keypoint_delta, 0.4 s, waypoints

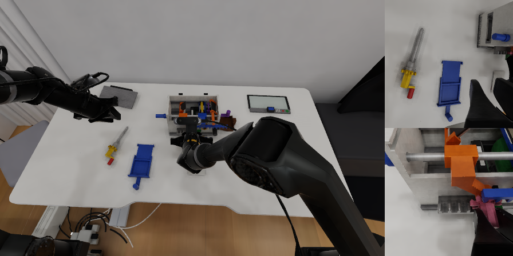R -3 614 371, 0 65 76, 100 0 1, 16. L -247 478 352, 37 89 26, 92 -39 4, 22. Camera 684, 0 84 54, 100 0 0

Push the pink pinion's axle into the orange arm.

R500500500487500501512500501 L490534517501510467468513476
